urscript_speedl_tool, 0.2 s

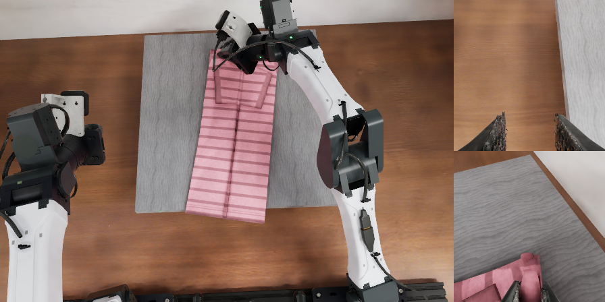R -17 766 557, -74 58 33, 38 -3 93, 12. L -280 678 306, -1 72 69, 100 0 2, 33. Camera 911, -1 93 36, 100 1 0

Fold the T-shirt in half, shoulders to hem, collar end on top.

speedl(in_tool([0.138, 0.014, -0.089, -0.12, 0.25, -0.23]), a=5) # right
rq_move(255) # right
speedl(in_tool([0.000, 0.000, 0.000, 0.00, 0.00, 0.00]), a=5) # left
rq_move(158) # left
